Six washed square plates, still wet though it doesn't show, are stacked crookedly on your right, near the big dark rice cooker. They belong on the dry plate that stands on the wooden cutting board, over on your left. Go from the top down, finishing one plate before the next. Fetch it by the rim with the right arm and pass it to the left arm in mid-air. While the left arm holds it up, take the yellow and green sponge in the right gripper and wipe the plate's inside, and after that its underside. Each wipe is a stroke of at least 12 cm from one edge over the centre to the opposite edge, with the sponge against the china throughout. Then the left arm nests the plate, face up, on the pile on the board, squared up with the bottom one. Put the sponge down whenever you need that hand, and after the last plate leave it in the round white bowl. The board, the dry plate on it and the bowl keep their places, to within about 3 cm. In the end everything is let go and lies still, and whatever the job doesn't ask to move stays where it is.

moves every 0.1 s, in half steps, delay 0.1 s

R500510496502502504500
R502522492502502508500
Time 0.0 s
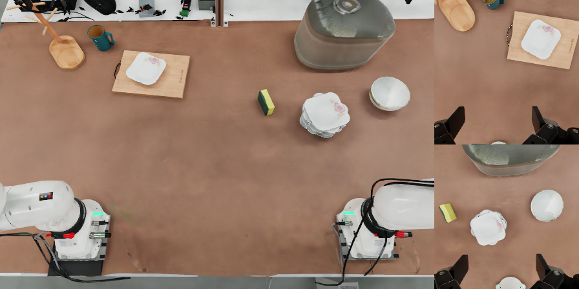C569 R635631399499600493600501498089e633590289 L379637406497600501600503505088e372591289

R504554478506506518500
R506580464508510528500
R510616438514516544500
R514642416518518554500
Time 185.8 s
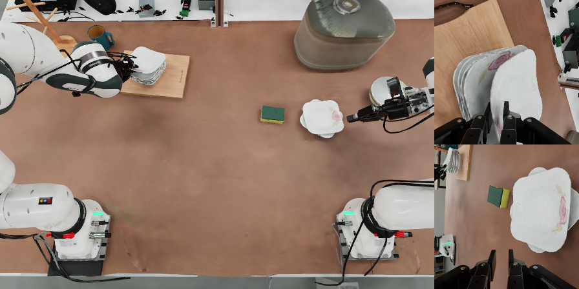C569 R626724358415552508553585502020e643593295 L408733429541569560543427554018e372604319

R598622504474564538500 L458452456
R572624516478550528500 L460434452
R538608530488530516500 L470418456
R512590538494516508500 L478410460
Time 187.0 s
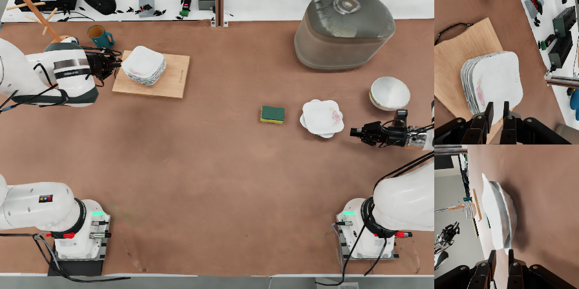C569 R633743358411535528528592474020e652608323 L400712420541567561543426552018e373593298

R516524518504504494500 L498512500
R512522510 L498510500
R506516504 L500508502
R502510502 L502508502
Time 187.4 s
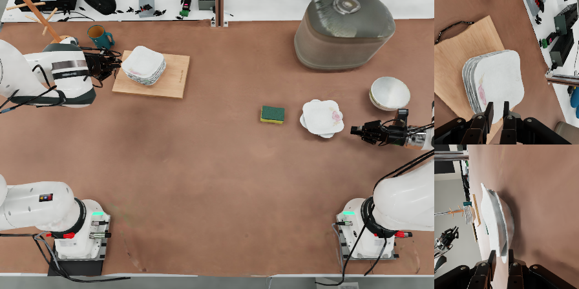C569 R635746360412536531529592475020e653610325 L399712419543568560543426552018e372593298

L502506504
L502506504
R498496500 L500504504
R500496500 L500502506
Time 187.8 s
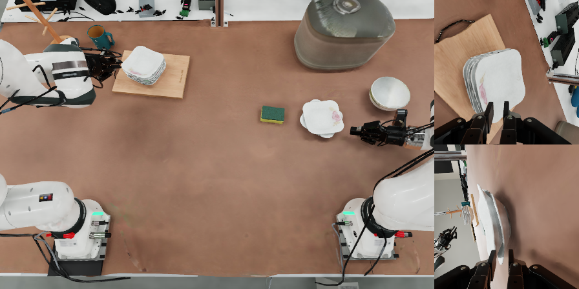C569 R635747360412537530530592475020e653611326 L400713419543568560543427553018e372593298

R502494500 L500500506
R502494500 L500498506
R502494500 L500498506
R502494500 L500498506
R502494500
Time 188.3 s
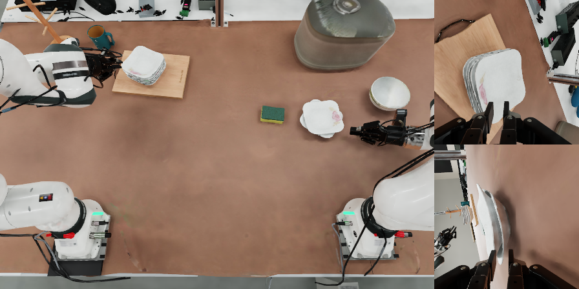C569 R635747360412537530530592475020e652611326 L400713420543568560543427553018e372593299

R500494500
R498494500
R498494500
R498494500
R498494500
R498494498
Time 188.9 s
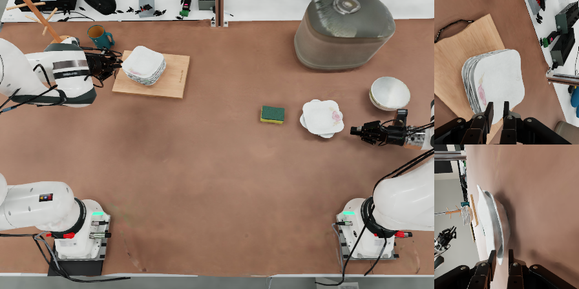C569 R635747360412537531530592475020e652610326 L400713420543568560543426553018e372593299

R498496498
R498498496
R498498496
R498498494
R498498496
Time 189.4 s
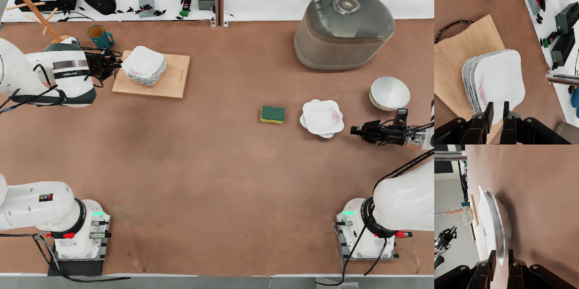C569 R635747360412537531530592475020e652610325 L400713420543568560543427553018e372593299

hold
hold
hold
hold
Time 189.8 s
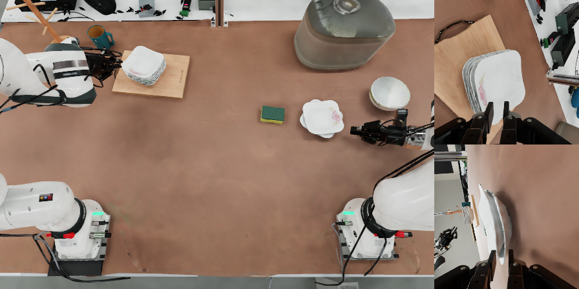C569 R635746360412537531530592475020e652609325 L400713420543568560543427553018e372593299

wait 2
R494496498
R488490500500500496500
R474492504500502494500
R460494508498504492500
R452496514498504492500
R448500518500504494500
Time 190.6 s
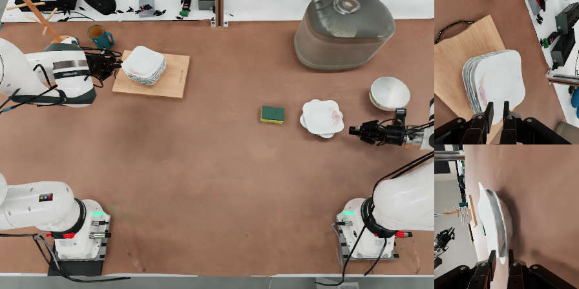C569 R632746360414540531533591473020e650607322 L400713420543568560543427553018e372593299

R450502520
R456506520
R468506518
R478506516
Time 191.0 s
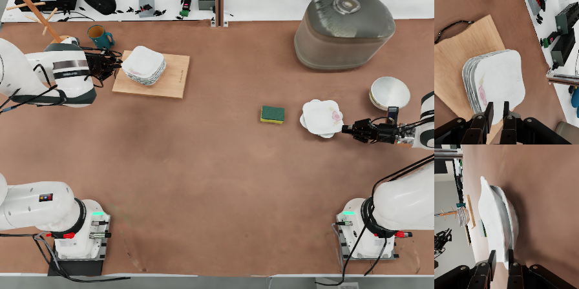C569 R625746362414541531534590473020e646605321 L400713420543568560543427553018e372593299

R488512514
R492516514
R494516512
R494516510
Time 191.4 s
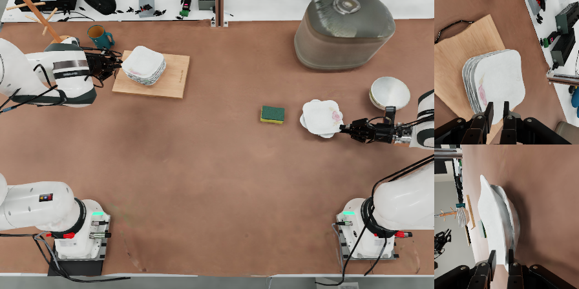C569 R624746362415542532534590473020e646605321 L400713420543568560543427553018e372593299

R496516510
R496514510
R496514510502502500480
R496514506500502500480
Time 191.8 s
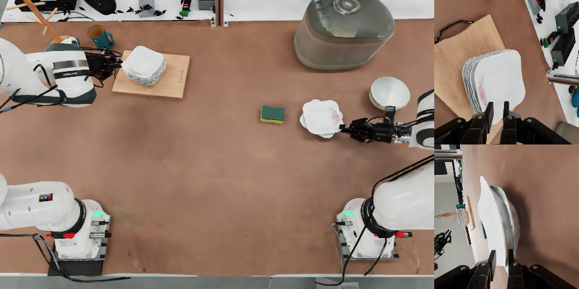C569 R624746363415542532534590473019e646605321 L400713420543568560543427553018e372593299

R498514502500500500481
R500510502502500500493
R502508502502500500493
R502504502502500500493
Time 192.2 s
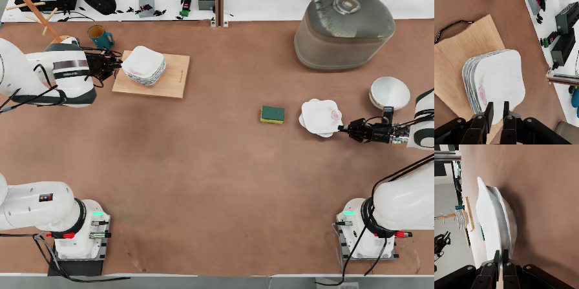C569 R623748363415542533534590472007e646606322 L400713420543568560543427553018e372593299

R502502502
R504502502
R504502502
R504502502
R504496502 L510496498500506498514
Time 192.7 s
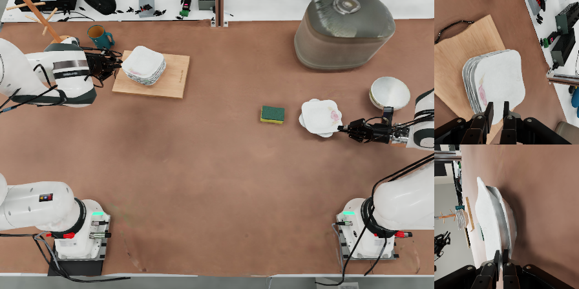C569 R623748363415542533534590473007e646606322 L400713420543568560543427553018e372593299

R504488502 L522490496500512498514
R502468502 L554478490500528498514
R500448502500498500493 L580466484498542494500
R482412506500492500493 L618448477496560492500
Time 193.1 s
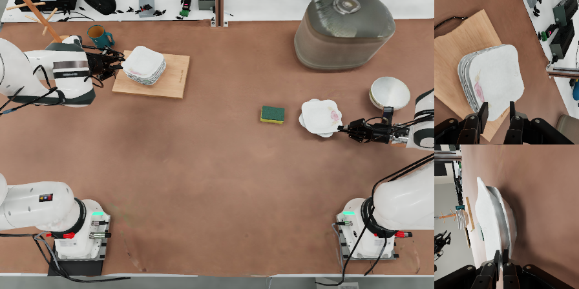C569 R623748363415542533534590473007e645605321 L406712420549568555550427546032e372593299

R464376508500486502493 L642434467496572490500
R430342510498476502493 L658424461496582490500
R400322512498468500493 L666422459494586492500
R372312507500462500493 L668424461494588492500
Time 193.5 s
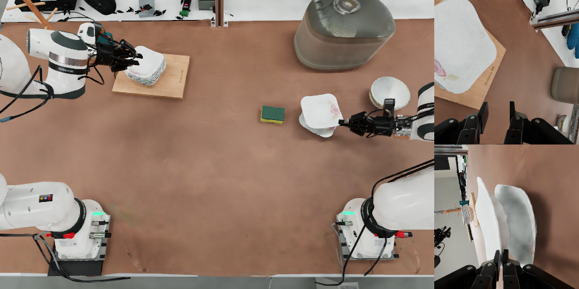C569 R618734368412540526534591476007e643599311 L429701415570565529561424523032e373594300

R354312501500458500493 L670430467494588494500
R350322495498456498493 L672440473492590492500
R354334495498454498493 L672446479492590492500
R354354503498452496493 L670450485490590492500
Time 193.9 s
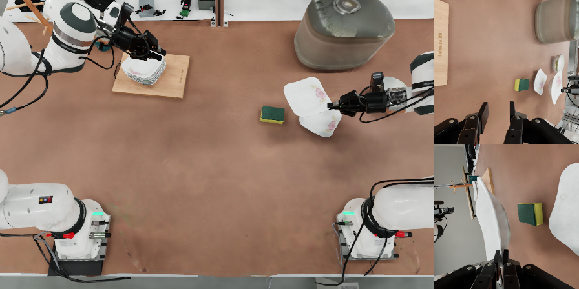C569 R595710371408538507537592484007e638592295 L455688408577564493563423492032e375598308

R350368509498448498493 L668450489490590492500
R342392515496444498493 L658456487490582494500
R336412519496440498493 L650460485492572494500
R334434525494440496493 L632476475492554496500
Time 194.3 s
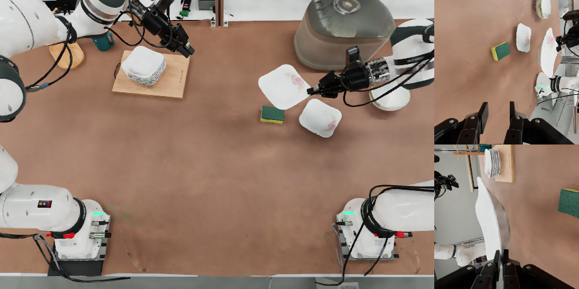C569 R570692374408537485538592496007e632592293 L481680402567561459551421466032e381609325

R334450533494438496493 L616486467492540498500
R354464533494444494493 L586496462494522500500
R376472533494450494493 L560500462494512502500
R418478528494462494493 L530500470496504504500
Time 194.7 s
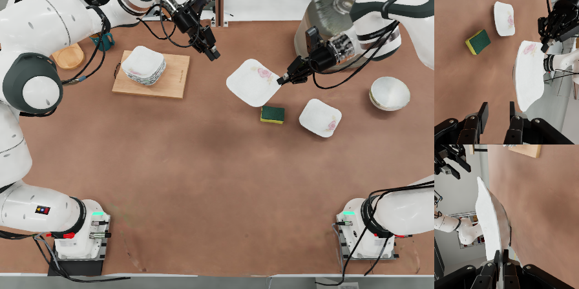C569 R544685378415535460536593506007e625596306 L499679395561559447543419459032e389620334

R452480522496472492493 L512498480
R484482514496482492493 L498498492
R504480506498490490493 L492498498
R512480498498492490493 L488500500
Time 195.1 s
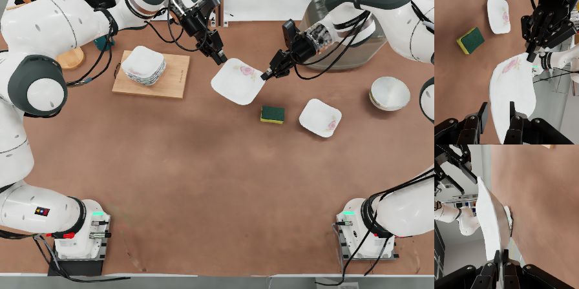C569 R536685381419534452534594508007e620601315 L502679393560558446542419459032e391621334

R514478492498494490493 L488500498498498504500
R514478492498494490493 L488500498498498504500
R514480492498494490493 L488500498498498504500
R512482494498496492493 L490500498
